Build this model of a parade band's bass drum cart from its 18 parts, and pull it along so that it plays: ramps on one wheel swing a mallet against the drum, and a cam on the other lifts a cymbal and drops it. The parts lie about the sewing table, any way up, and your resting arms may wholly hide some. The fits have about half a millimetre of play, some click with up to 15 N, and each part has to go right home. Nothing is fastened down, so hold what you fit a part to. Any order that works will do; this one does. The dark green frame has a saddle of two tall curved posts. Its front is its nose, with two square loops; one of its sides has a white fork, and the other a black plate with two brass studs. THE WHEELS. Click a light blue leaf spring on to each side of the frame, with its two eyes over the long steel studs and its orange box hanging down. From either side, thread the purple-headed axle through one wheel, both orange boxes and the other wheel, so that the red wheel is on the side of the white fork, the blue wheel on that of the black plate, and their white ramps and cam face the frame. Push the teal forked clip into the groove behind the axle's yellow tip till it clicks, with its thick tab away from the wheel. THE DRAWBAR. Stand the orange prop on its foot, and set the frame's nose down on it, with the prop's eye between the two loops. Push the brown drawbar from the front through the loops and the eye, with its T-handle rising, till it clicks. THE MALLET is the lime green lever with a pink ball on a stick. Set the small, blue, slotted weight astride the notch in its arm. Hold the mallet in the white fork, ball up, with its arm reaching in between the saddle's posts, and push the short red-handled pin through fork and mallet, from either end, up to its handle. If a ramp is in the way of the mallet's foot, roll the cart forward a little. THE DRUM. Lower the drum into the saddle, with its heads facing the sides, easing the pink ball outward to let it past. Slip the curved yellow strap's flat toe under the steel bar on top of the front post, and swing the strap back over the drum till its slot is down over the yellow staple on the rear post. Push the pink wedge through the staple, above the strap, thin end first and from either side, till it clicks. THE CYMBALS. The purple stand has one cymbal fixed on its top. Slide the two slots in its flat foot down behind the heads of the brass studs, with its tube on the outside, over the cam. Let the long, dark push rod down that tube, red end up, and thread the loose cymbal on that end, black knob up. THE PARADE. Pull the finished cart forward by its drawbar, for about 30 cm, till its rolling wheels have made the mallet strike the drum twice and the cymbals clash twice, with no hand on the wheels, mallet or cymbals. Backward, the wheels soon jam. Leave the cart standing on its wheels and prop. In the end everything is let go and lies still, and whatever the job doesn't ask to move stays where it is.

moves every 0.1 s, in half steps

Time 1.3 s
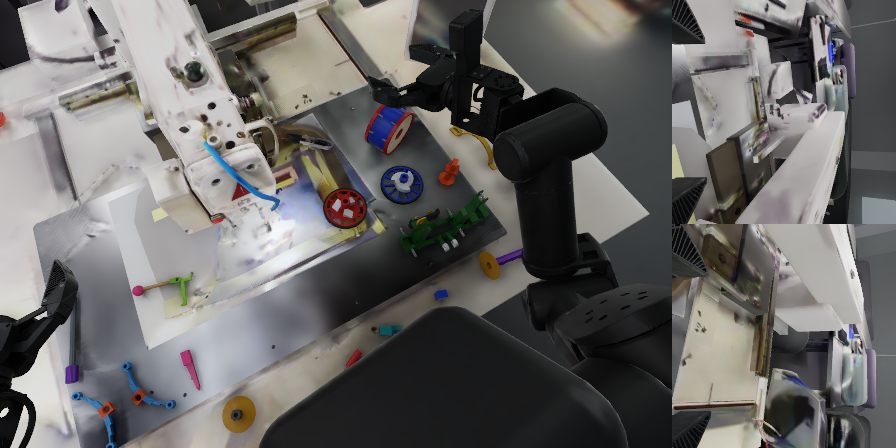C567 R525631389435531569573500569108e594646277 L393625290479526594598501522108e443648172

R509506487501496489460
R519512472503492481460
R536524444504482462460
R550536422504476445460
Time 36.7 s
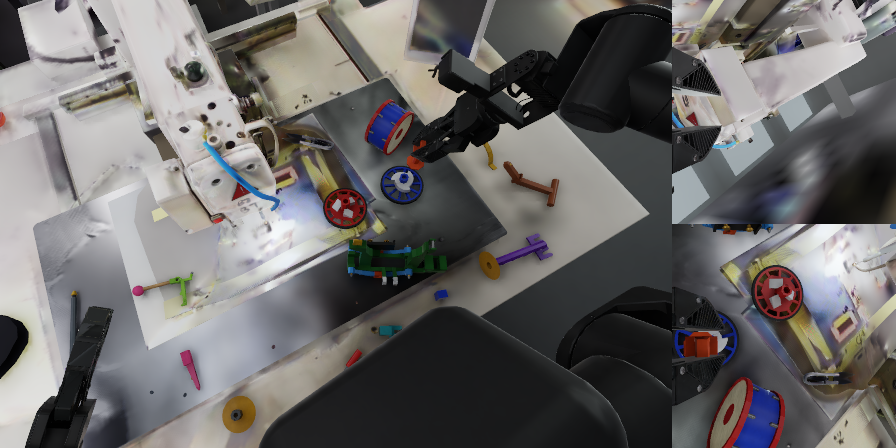C567 R540652354448585510513496599024e633581290 L423627272517486597542412480029e451627137

R375456446506466501490
R379470433504466500490
R385478422504466500490
R393494406501466498490
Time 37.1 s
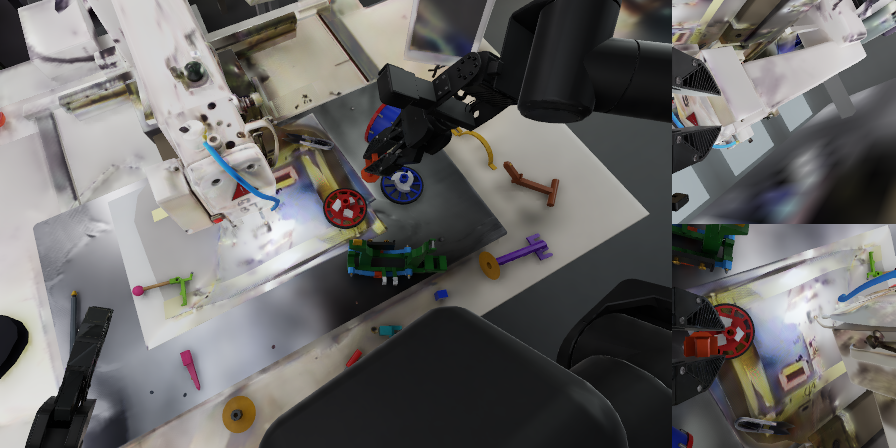C567 R516646340446584501490493599024e622571301 L423627272517486597542412480029e451627137

R400506398498468499490e433448546
R413522390497468496490e430454545
R426532387498470495490
R438546380496472495490
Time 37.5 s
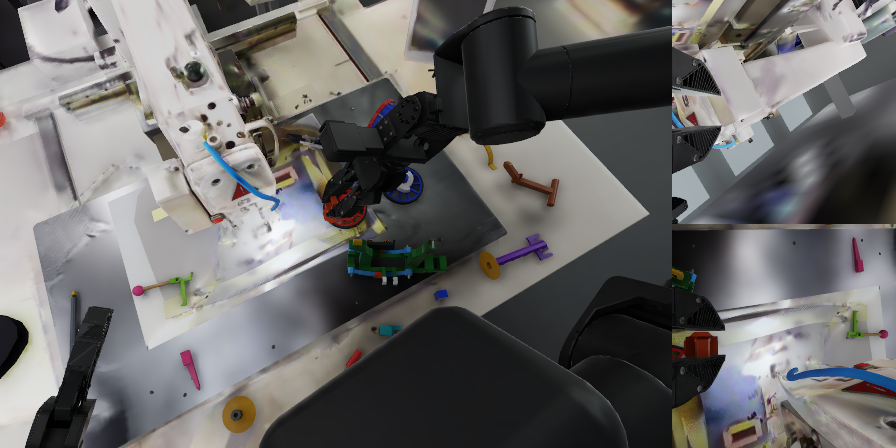C567 R498650318448585489470494595024e608564310 L423627272517486597542412480029e451627137

R449558377494472495490
R466576383493476492490
R475586392493480492490
R488588419495486493490
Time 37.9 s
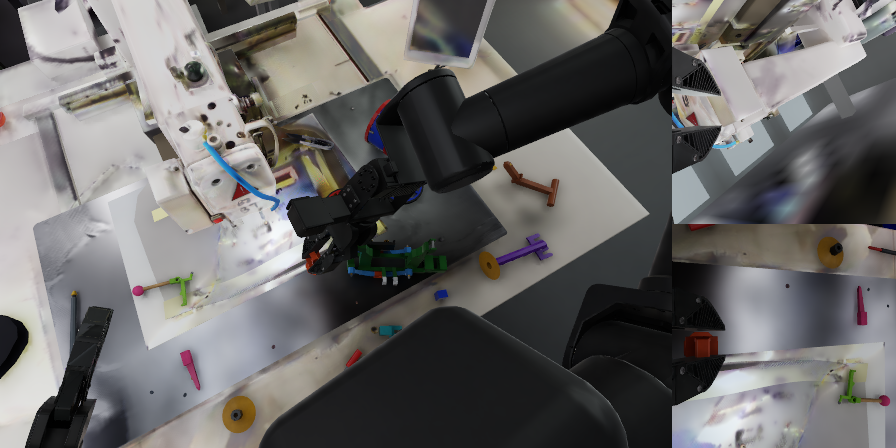C567 R491662300454586480457498590024e594564317 L423627272517486597542412480029e451627137

R496586444496490495490
R500562473497496496490
R505542487
R501518498
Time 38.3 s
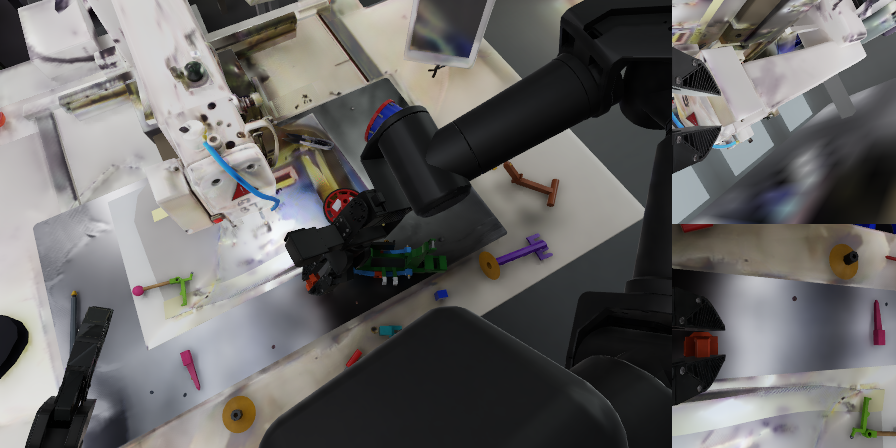C567 R490674293457587476453501588024e587570320 L423627272517486597542412480029e451627137

R502508496
hold
hold
R501508498
R501514498
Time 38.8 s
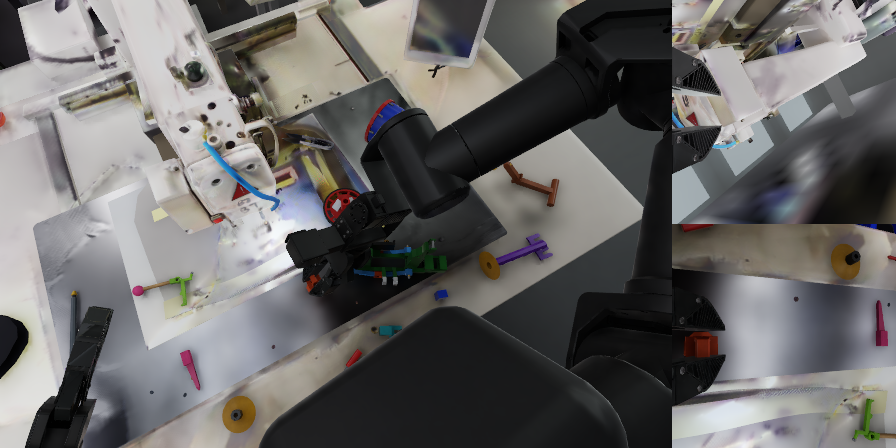C567 R490676293457587476453501588024e587570320 L423627272517486597542412480029e451627137

R500514500
R501510498
R500504500
hold
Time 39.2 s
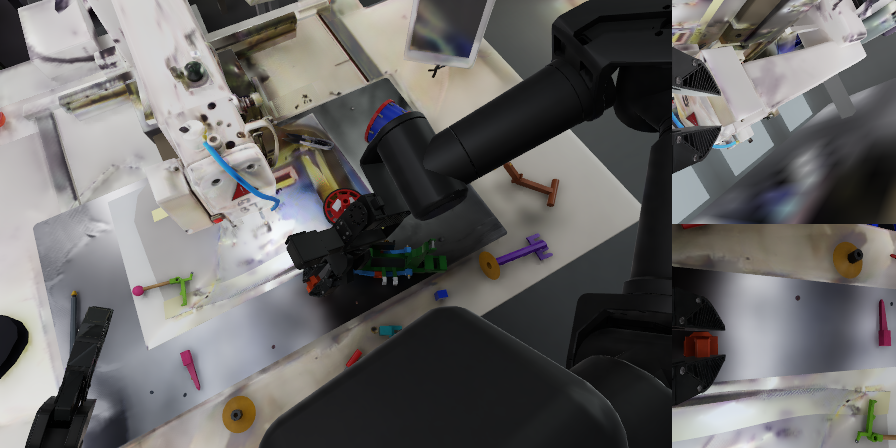C567 R490677293457587476453501588024e587571320 L423627272517486597542412480029e451627137

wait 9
R501502498500500500514
R501502498500500500514
R501502498500500500512
R497496501499500502505
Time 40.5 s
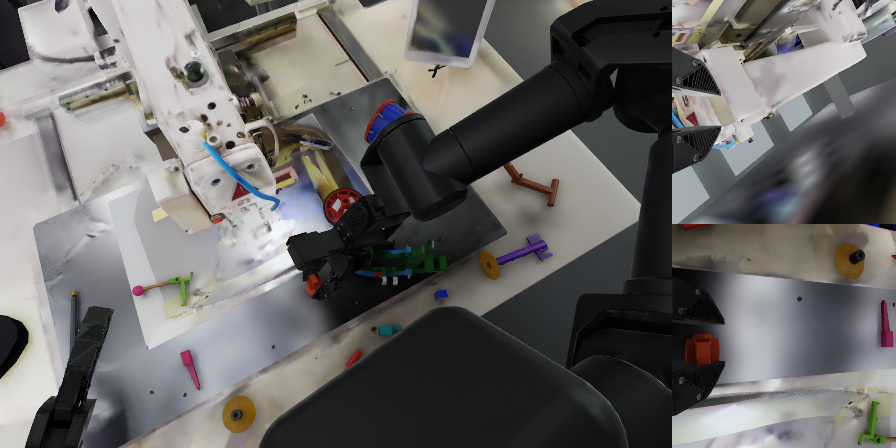C567 R491678292457587476453501588035e587572320 L423627272517486597542412480029e451627137

R497496501
hold
hold
R503490504 L491510500493504505511
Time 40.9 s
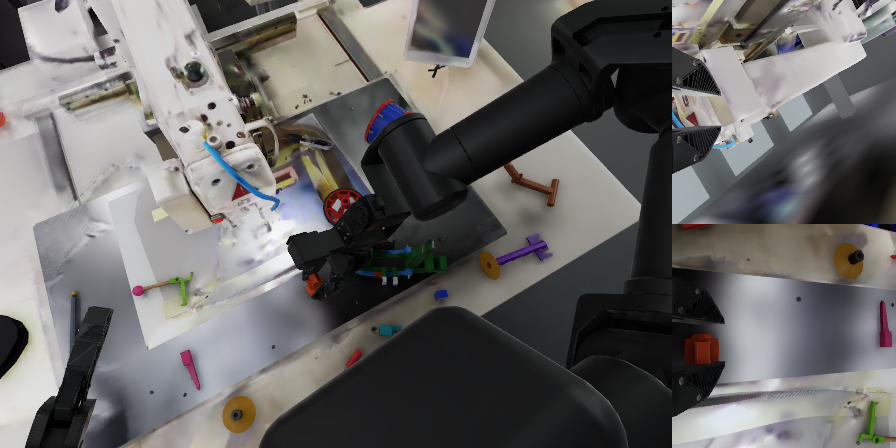C567 R491677292457587476453501588036e588571320 L423628272518487597543412480030e450626137

R508480506 L482518500484506510511
R519456512 L461532498468510517508
R527438517 L450546497456514524500
R528414524500502500500 L437552496449516530500
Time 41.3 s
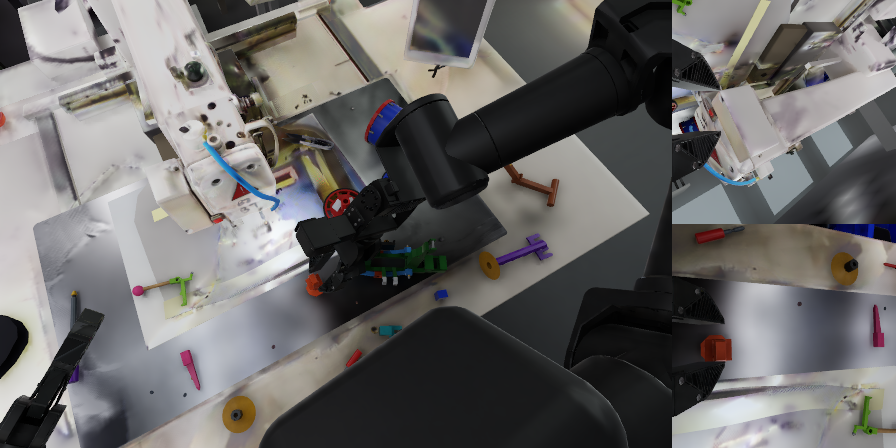C567 R495668294457587475453503588036e595567317 L416635272527515595553415498039e435616139

R531398527500506500500 L435554495446518530500
R536398539502506501500 L432554496444518530500
R546408546502506501500 L432554496444518530500
R564440563500508500500 L432554496444518530500
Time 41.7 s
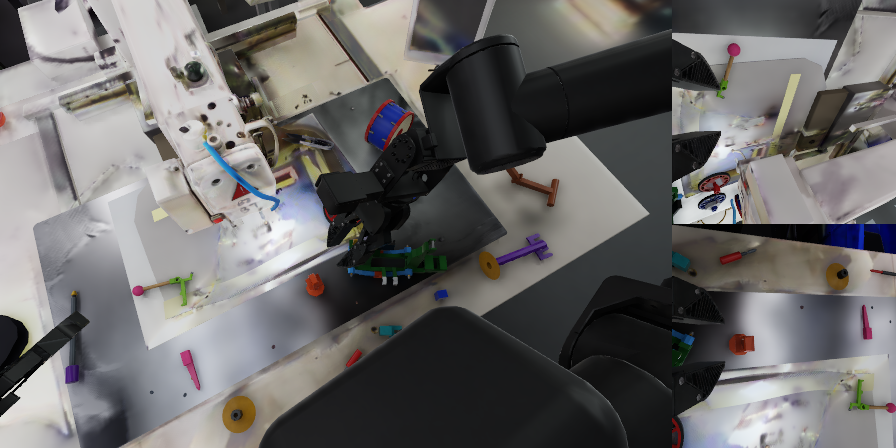C567 R505650302457587476456504590036e609563309 L402647271531556577571433521039e413597151

R578466575499508502500 L433554494446518530500
R592488579497510501500 L435554495446520530500
R595494581498510499500 L434558493444520530500
R593498577496510498500 L432560492441518530500
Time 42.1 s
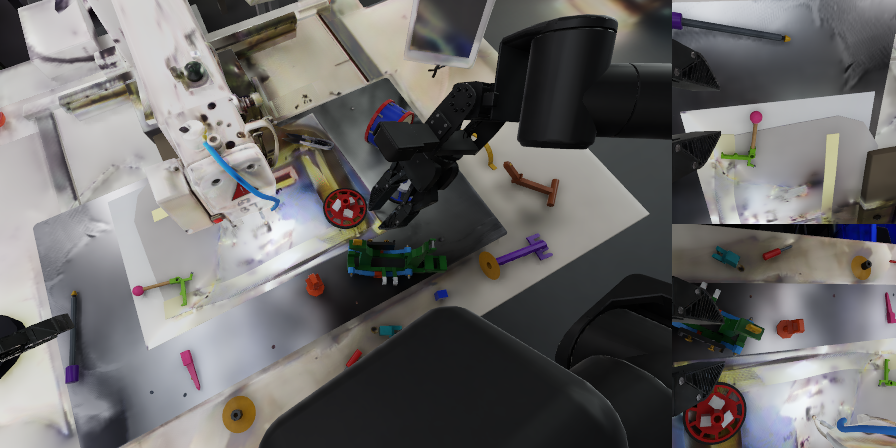C567 R524648318458587477460505592036e626572298 L389657271524586545587460531039e400577175

R586498574496510500500 L433562490441518530500
R563498553497508501500 L438562490444518530500
R541498537499506502500 L440562489448516527500
R519498516 L455562488459512519500
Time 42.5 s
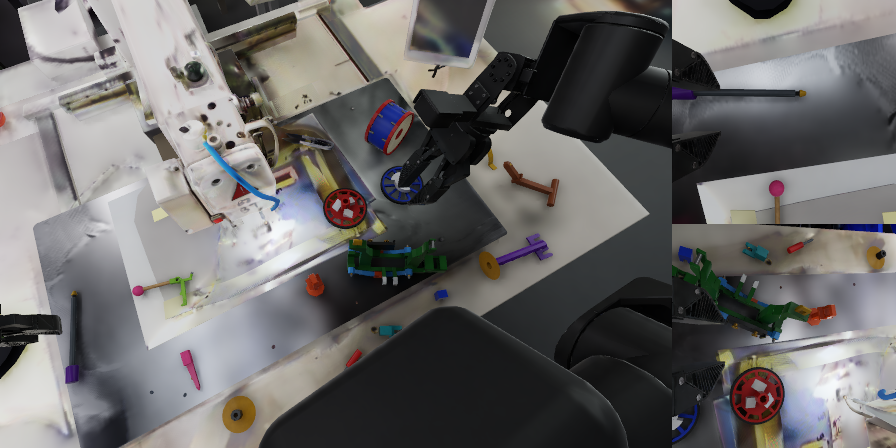C567 R535648327456587477465507593036e632580292 L377668270508599508595490528039e400566206

R506500505 L470560489470508514500
L484550487485504508500
L496536491495500502500
L497518494
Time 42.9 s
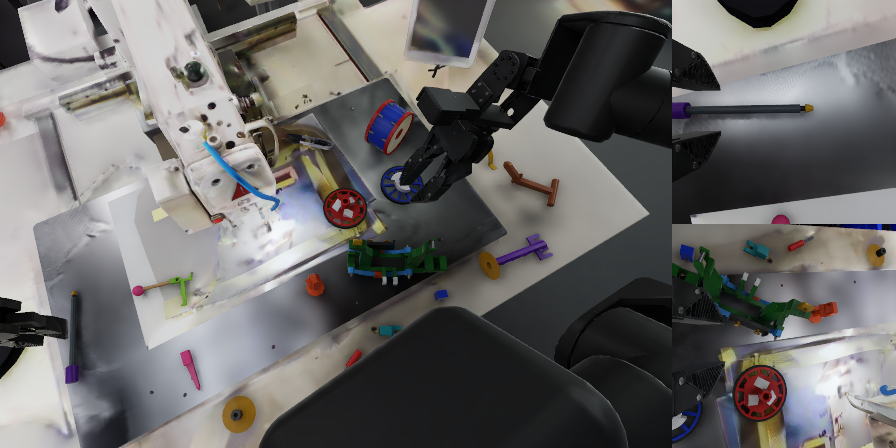C567 R536648328456587477465507593036e632581291 L374676269504600498596497527039e402569216

L497508496
hold
hold
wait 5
L500508500499500502489
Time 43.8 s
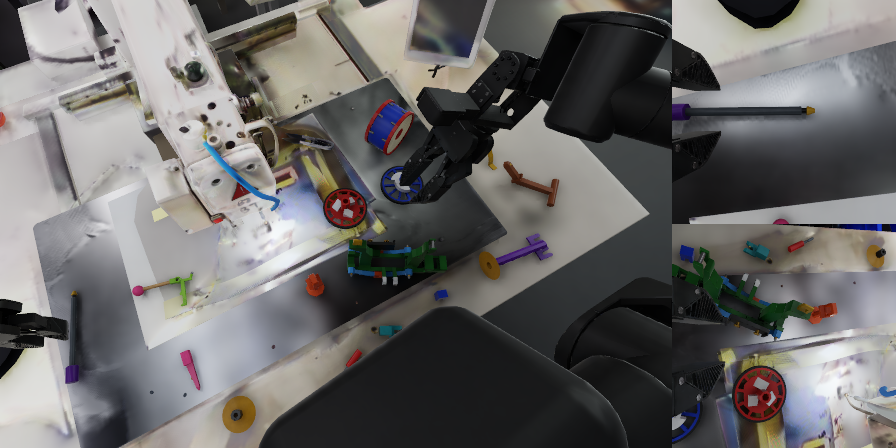C567 R536648328456587477465507593036e632581291 L374677268503600498596497527038e402569217

L502514501499500502488
L503526499499500502491
L502534501498500504500
L504536500
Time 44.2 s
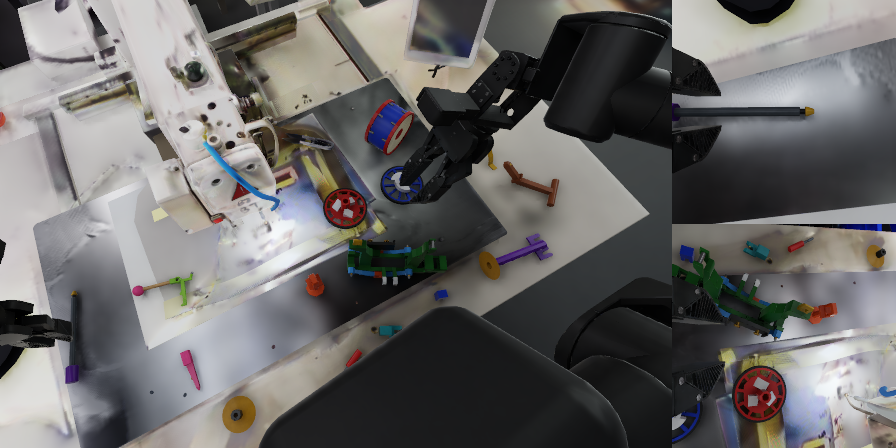C567 R536648328456587477465507593036e632581291 L374683269502600497596499527029e402572218

L504534500
L501530498
L501528498
L500520500
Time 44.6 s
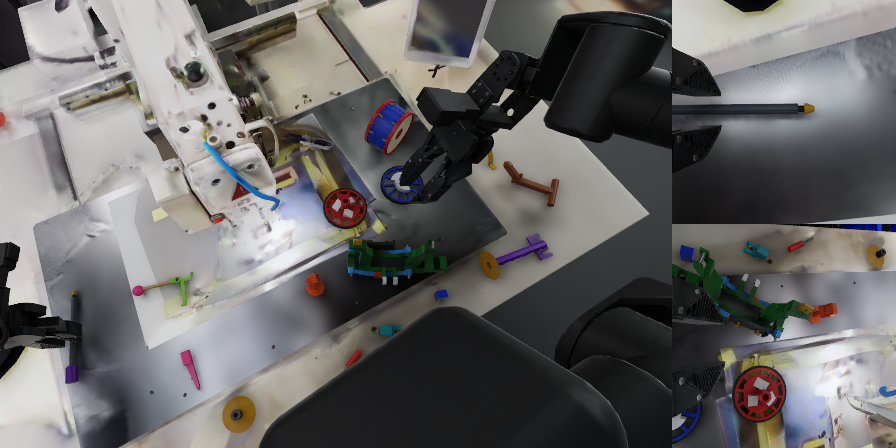C567 R536648328456587477465507593036e632581291 L375688269502600497596499527029e402575219

L498514499
L498506499
hold
L500500500500500500471
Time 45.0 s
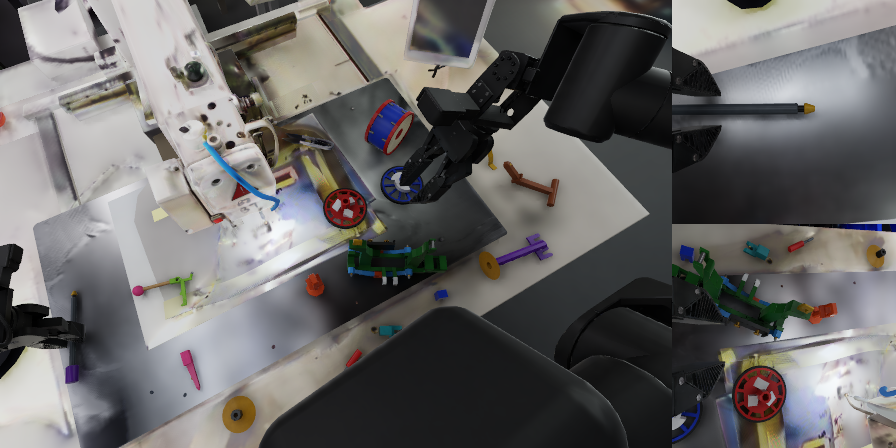C567 R536648328456587477465507593036e632581291 L375690269502600497596499527024e402576220

L498500499500500500471
L498500499500500500480
L500500500500500500491
L500500500500500500491
L500500500500500500491
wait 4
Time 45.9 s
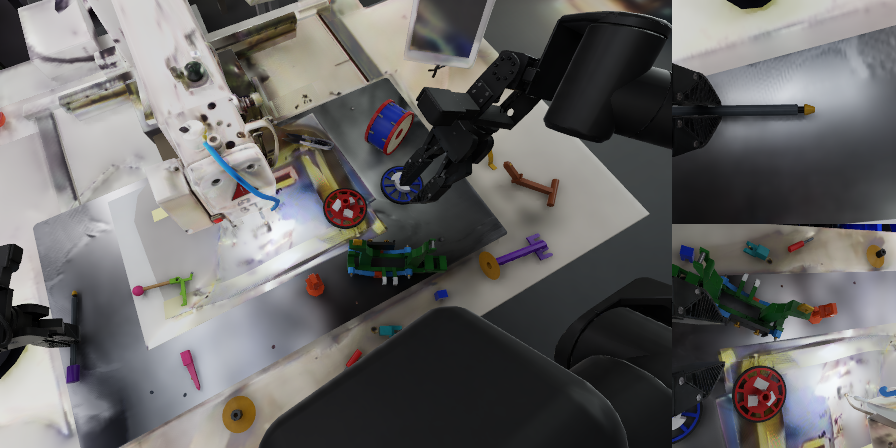C567 R536648328456587477465507593036e632580292 L375690269502600497596499527010e402575219

R481494493493496505513 L500488500
R464488483486490511513 L500476500
R433478472474482520510 L514452503510502498491
R407472458461476527500 L531436505521502495491
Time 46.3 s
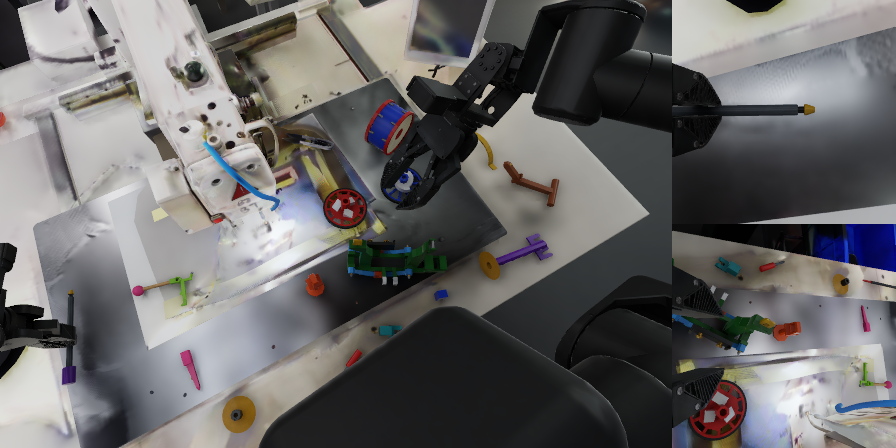C567 R524642322449576460454515587048e626575298 L377684268502600500596498526010e401573212

R395470455456472529500 L569428511541506485491
R391474450453470530500 L597428517558510483491
R394482447457472527500 L615430513567512479491
R400488446462474525500 L624428517570514478491
